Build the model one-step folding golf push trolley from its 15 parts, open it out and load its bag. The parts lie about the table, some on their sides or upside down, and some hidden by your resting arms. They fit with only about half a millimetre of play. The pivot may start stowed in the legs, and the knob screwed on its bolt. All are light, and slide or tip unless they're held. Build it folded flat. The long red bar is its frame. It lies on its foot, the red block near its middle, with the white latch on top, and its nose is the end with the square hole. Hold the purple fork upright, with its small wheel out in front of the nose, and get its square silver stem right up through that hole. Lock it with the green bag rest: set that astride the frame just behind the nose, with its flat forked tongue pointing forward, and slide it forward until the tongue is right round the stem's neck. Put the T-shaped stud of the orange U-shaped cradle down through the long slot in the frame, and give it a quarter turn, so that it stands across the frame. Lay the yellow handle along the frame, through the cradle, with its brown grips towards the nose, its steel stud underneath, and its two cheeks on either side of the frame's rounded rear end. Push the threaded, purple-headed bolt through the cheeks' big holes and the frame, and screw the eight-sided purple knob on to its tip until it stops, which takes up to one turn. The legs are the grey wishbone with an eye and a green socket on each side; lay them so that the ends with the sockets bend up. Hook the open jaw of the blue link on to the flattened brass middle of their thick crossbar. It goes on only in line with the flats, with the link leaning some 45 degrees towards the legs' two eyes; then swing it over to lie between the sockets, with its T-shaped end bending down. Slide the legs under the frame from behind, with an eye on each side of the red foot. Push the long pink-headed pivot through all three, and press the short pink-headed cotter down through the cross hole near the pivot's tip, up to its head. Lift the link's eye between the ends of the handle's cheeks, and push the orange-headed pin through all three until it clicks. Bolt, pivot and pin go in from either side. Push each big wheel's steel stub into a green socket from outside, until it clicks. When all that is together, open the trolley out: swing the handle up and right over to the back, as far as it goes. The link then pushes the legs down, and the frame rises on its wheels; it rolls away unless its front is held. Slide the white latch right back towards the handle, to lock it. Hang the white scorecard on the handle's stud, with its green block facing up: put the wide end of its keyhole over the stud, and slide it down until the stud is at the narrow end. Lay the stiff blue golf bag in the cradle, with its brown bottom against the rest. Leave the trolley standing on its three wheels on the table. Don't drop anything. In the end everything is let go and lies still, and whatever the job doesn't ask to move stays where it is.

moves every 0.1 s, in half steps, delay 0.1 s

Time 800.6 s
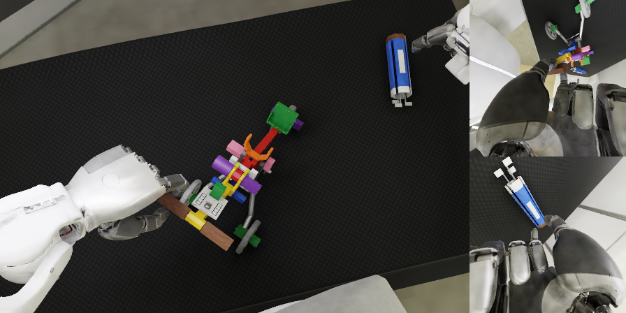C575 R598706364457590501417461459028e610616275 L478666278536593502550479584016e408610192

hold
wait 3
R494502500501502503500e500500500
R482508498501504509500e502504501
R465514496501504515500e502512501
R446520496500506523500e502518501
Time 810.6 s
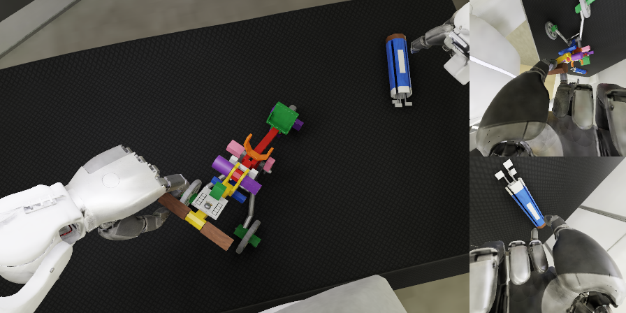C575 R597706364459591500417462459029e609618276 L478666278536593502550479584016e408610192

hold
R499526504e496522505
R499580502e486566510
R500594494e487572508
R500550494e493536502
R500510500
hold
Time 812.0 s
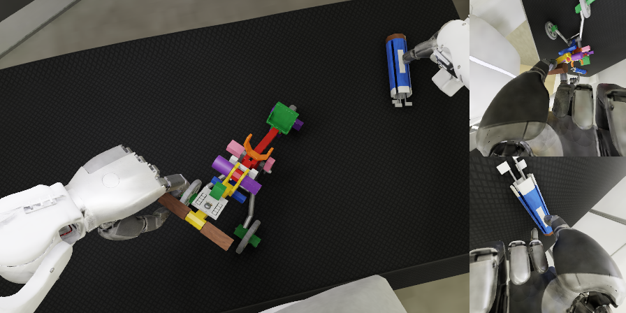C575 R599719365464593502417469453029e607626277 L478666278536593502550479584016e408610192

R521490518512484483500e505498498
R523488520515480480500e505498498
R520486522516476478500e505498498
R519484524516474478500e505498498
R516482527519470477500e507498498
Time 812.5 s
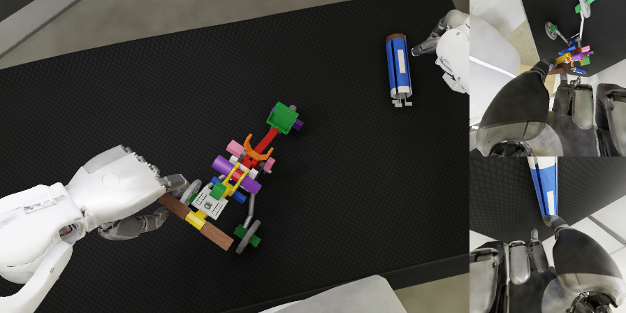C575 R604716371481598510425492434029e609626276 L478666278536593502550479584016e408610192

R512480525517466474500e508498496
R507480523517462474500e508498496
R499480523517460474500e508498496
R493482519516458472500e508498496
R488482515516454472500e508496496
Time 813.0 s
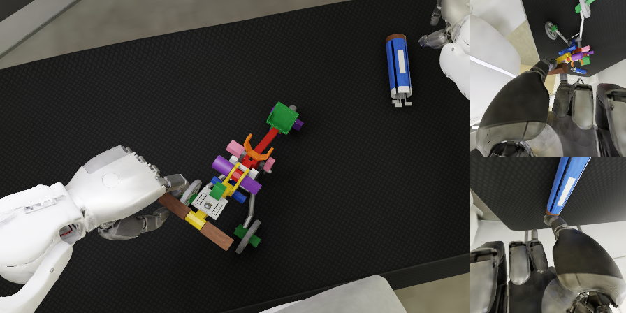C575 R605711377500597523457521412029e610626276 L478666278536593502550479584016e408610192

R484484509514452473500e510496497
R480488504512452472500e510498495
R477494499512450472500e510498497
R475498493509448474500e508498496
R473502486505450472500e508498496
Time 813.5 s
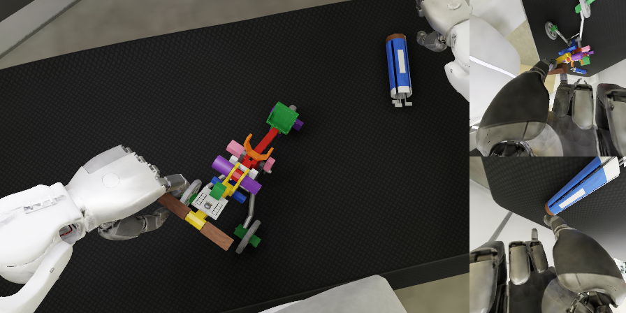C575 R599709377511592537510536407029e613625275 L478666278536593502550479584016e408610192

R475506481503450472500e508496496
R477510475503450473500e508498496
R481514470500454475500e508498496
R485516469498456476500e508498496
R490516469498458476500e508500496
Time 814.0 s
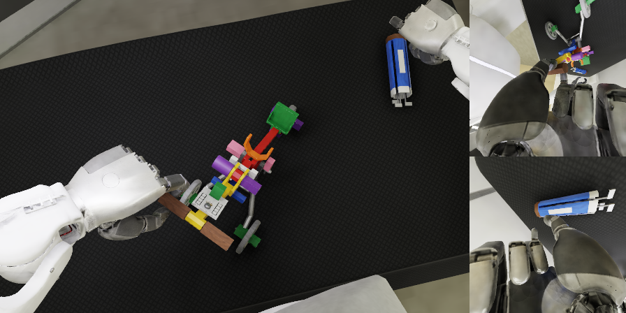C575 R593712370516588544559528424029e614624274 L478666278536593502550479584016e408610192

R492518468499460478500e508498496
R496518469498464480500e505498498
R500518470496468480500e505498498
R501516473496472482500e505498498
R502514475496476486500e505498498
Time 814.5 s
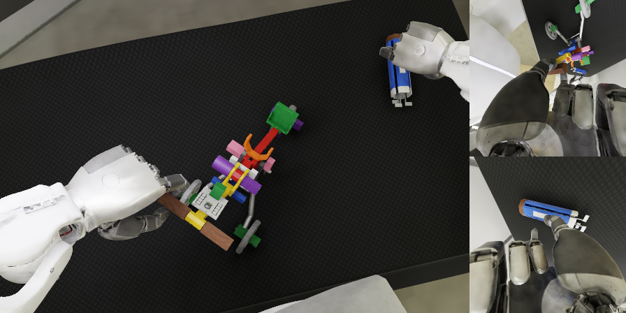C575 R592717362518586548584512448029e616624273 L478666278536593502550479584016e408610192

R503510480497482490500e503498497
R505506487498488493500e503498499
R503504492499492496500e503500499
Re500500500
hold
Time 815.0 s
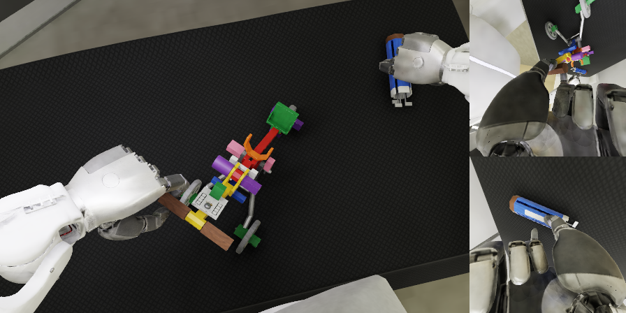C575 R593719359518586548590505457029e616624273 L478666278536593502550479584016e408610192

hold
hold
hold
R501504504500500500528
R502508505500500500528
R501510504500500500513
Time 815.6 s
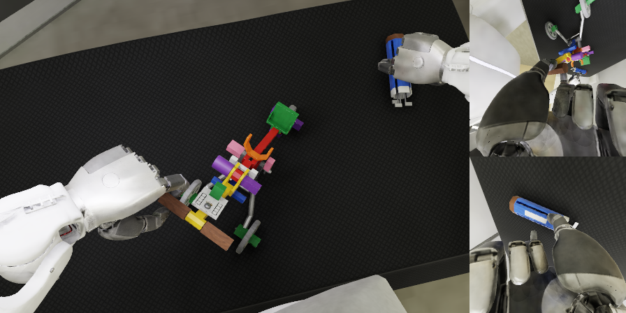C575 R593719359518586548590506457054e616625273 L478666278536593502550479584016e408610192

R502510505
R502510505
R502510505
R501510504
R501512504
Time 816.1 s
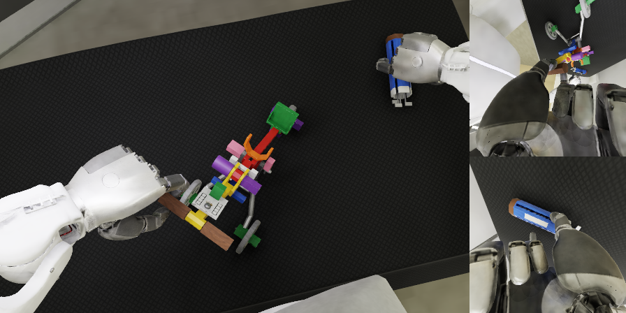C575 R593722361518586548590506457056e614628274 L478666278536593502550479584016e408610192

R502512505
R502510505
R501510504
R501510504
R502514505
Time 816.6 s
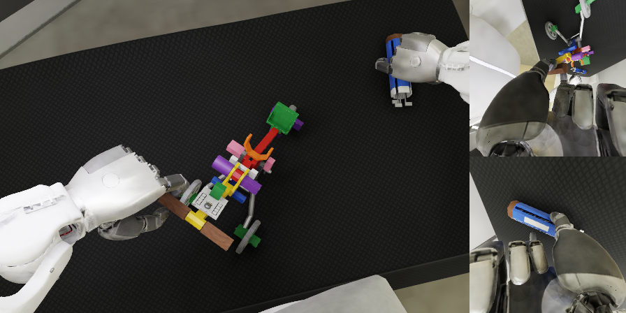C575 R594724362518586548590506457056e611632275 L478666278536593502550479584016e408610192

R504516508
R504518508
R502516507
R501510503
R500504500
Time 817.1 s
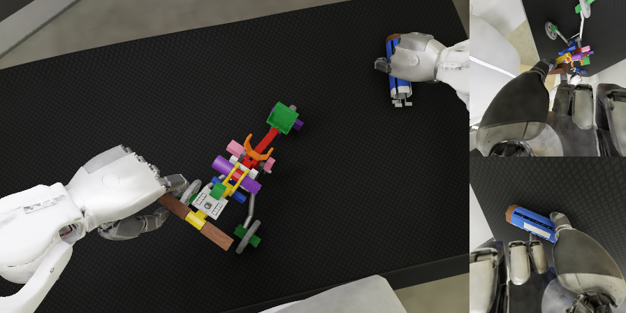C575 R594728364518586548590506457056e609637275 L478666278536593502550479584016e408610192

hold
R500500500500500500460
R500500500500500500460
R500500500500500500460
R500500500500500500461
